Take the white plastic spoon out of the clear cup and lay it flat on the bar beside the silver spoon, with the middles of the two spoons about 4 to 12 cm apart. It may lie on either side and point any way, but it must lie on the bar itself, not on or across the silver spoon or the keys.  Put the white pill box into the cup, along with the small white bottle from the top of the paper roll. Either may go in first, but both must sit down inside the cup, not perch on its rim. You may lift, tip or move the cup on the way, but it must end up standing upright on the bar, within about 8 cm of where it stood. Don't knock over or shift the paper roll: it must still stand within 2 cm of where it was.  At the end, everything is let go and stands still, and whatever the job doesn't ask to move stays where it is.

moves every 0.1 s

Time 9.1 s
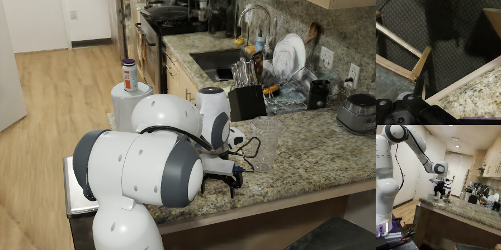C530 R521706499508600498406508534089e479602392

R500480507502496500500
R500460513504492501500
R499447515505491502500
R498451513504492502500
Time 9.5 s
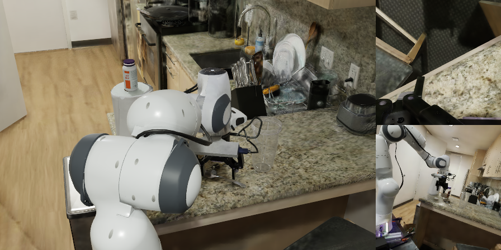C530 R522690504507600505403505524089e478602389

R499456515504492501500
R498454515504491501500
R499453514504491502500
R499453514504491502500
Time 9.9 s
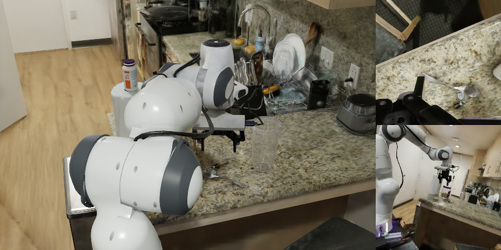C530 R521671511504599512401503512089e479602389

R499453515504491502500
R499454516504491502500
R499454516504491502500
R499453516504491501500
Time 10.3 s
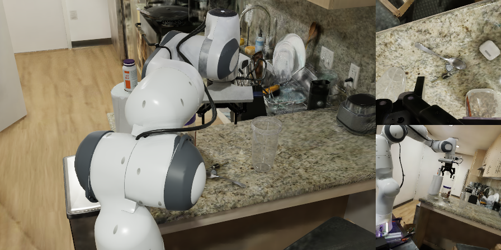C530 R521651517501598519400501498089e480602392

R499453516504491501500
R499453516503491502500
R500473509502495502500
R500492503
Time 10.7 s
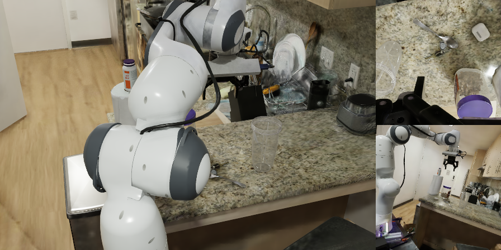C530 R521636522497597523401500489089e482602397

R499504500
hold
R499498499
hold
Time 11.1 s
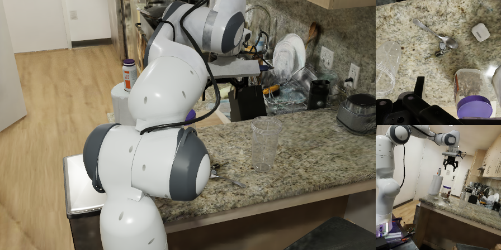C530 R521637522497597524401500489089e482602397

hold
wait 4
R508511503504499501500
R516522505507497502500
R521529505509497502500
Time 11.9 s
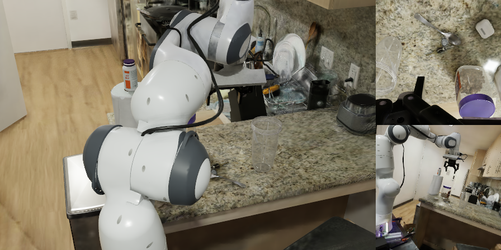C530 R525642523495595530401498487089e482602395

R519526506510497502500
R516524507510496502500
R518526505510496503500
R519526506509497502500
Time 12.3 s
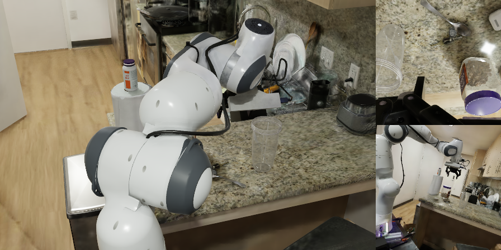C530 R533653526490590542402497482089e483602392

R518525506509497502500
R517525506509497502500
R519525507510496503500
R519525509510496502500
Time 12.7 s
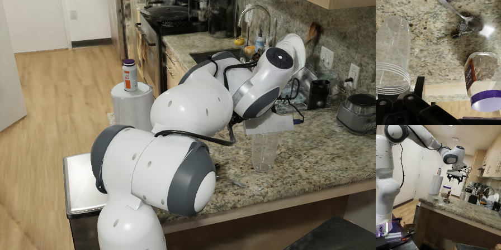C530 R541664528484583553403497477089e485602393

R519524510509497502500
R519523513509497502500
R520521514509497502500
R521520516508497502500
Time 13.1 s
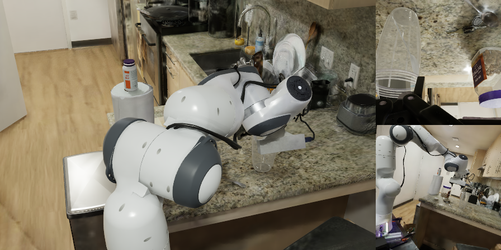C530 R549673532480575562404497473089e489603400

R520520516508497502500
R520519517508497502500
R521520516508497502500
R521519516508496502500
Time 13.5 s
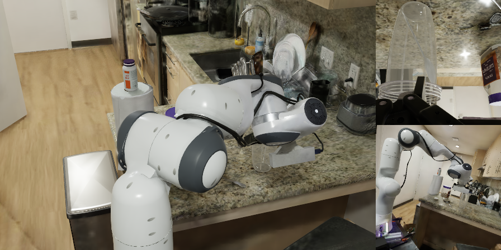C530 R557682538475568569405497469089e492605412

R521520516508496502500
R521520516508497502500
R520519517508497502500
R513511510505498501500
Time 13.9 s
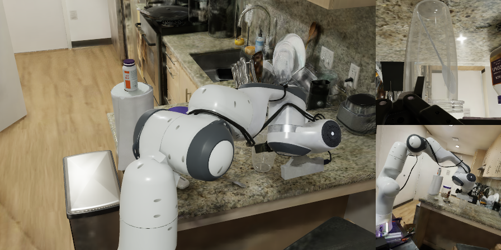C530 R564689544471560574406498465089e496609423

R512510509505498501500
R510508509505498501500
R514514510505498501500
R509510507503499501500
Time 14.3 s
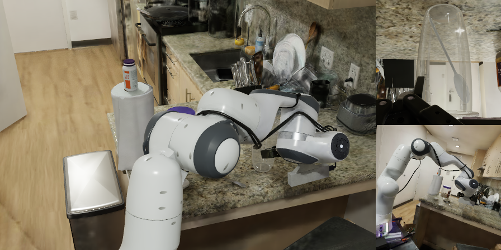C530 R569695547468555577407499463089e501614430

R505503507503499501500
R505503505503499500500
R508507505503499500500
R507507505
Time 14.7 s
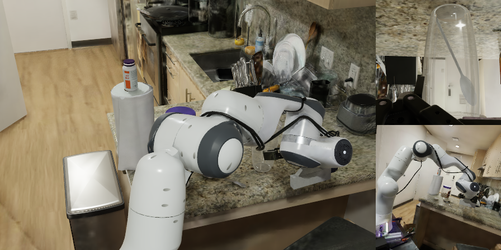C530 R571697549467552579408499462089e503616433

R505505505502499501500
R505504504
R505506504503499501500
R504504504
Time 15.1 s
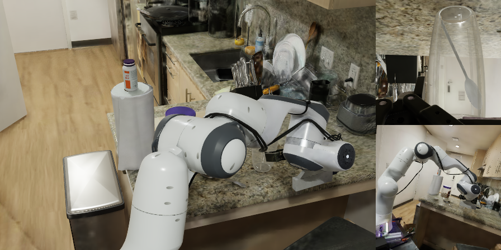C530 R573699550466549580408499461089e505618435

R502502503
R502500501
hold
hold
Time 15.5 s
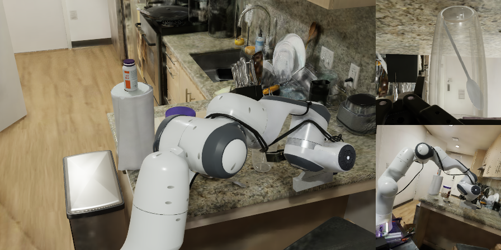C530 R573699550466549580408500461089e505618435

hold
hold
hold
hold
hold
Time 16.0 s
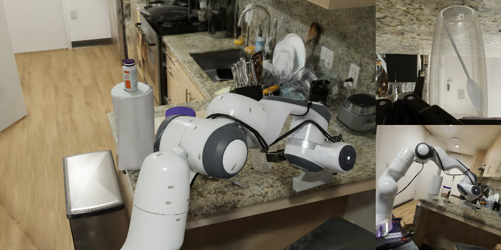C530 R573699550466549580408500461089e506619436

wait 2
R496508510503499501500
R493515519507499503500
R492520525508500503500
R493517524507500503500
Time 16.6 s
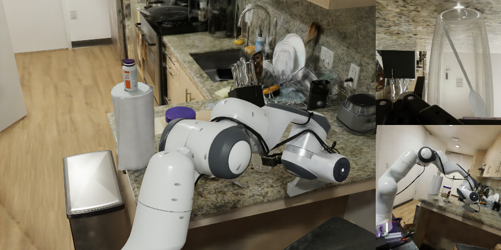C530 R570705558463541584408499460089e508623441

R491509524504500502500
R491510524
R492511523
R492509522
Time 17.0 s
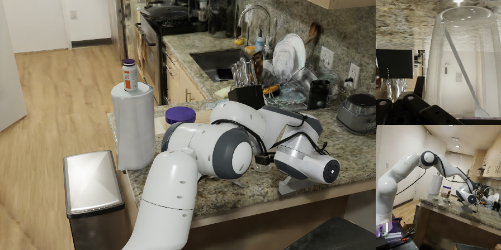C530 R566710567462538584409499459089e509628445

R494507519
R495506516
R497503509
R499501503
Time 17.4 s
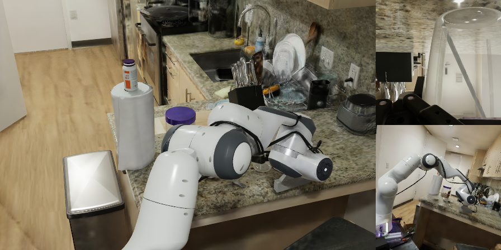C530 R564712572462538584409499459089e509630448

R501499500501501500460
R500499501501501500460
R499500501500500500460
R499501501500500500460
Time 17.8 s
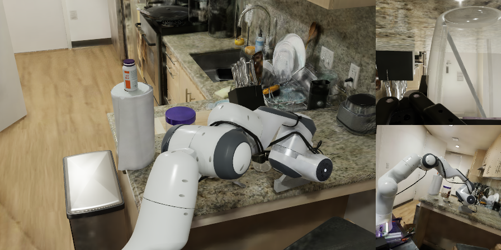C530 R564712573463537585408499460081e509630448

R499487500500500500460
R500472500500500500460
R500475500
R500492499
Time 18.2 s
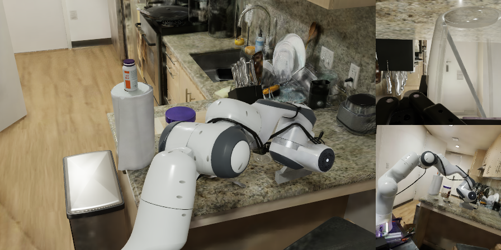C530 R564704573463537585408499460081e508627446

R499507500
R500503501
R500495502
R500498500
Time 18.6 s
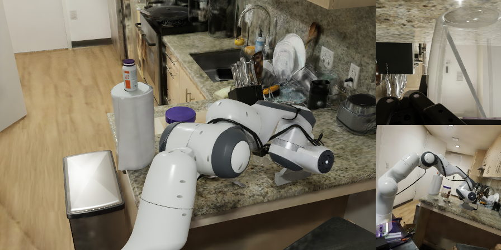C530 R564705573463538585408499460081e507627446

hold
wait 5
R499498492492501497490
R498495485485502495490
R496491481481502494490
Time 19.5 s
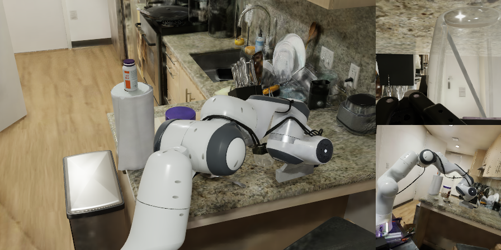C530 R564703569466550580408499462081e504624444

R495493481481501494490
R499501479480501494490
R498497480481502494490
R497499481482502494490
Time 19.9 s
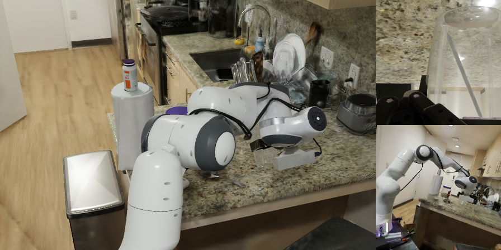C530 R563702561473572564407497464081e498619440

R497504480482502493490
R498510480481502493490
R498510480481502493490
R498509480481502494490
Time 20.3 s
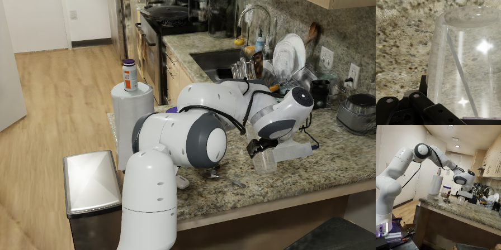C530 R561705554481587546406497466081e494618440

R499509480482502494490
R500509481482502493490
R500510482482502493490
R499509482481502493490
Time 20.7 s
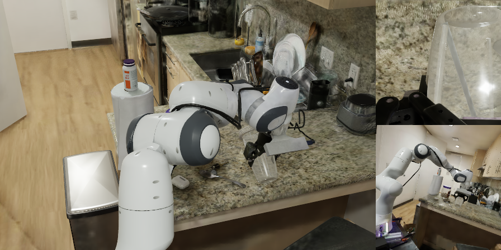C530 R560710544491598519405497470081e490619442

R500508482481502493490
R500508482481502493490
R500509482482502493490
R500509481482502493490
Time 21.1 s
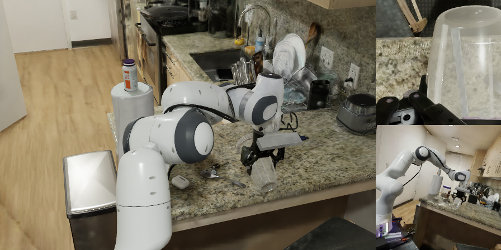C530 R559714536500600492404498473081e487623448

R500508482482501493490
R500506485482501494490
R501505489483501494490
R501500496484501494490
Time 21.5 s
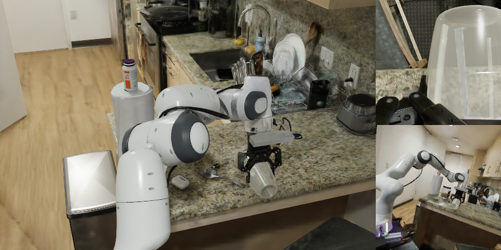C530 R558717530508594467403499475081e486630455

R501497503485501495490
R501493507487500496490
R503492506488500497490
R503490505490500497490
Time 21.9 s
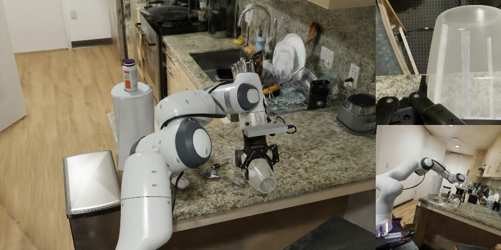C530 R558715531512586451403500475081e488641463

R501489505491500497490
R503492500493500497490
R504494494494500498490
R507496483496500499490
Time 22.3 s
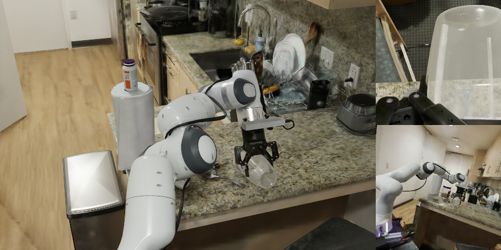C530 R558712530514581443403500475081e491647466

R508497476
R509499469
R508499467
R509500466
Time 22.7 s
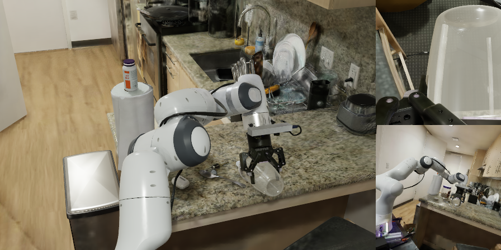C530 R562711518514580442403499476081e487637460

R510500466
R510499467
R508499469
R505500482
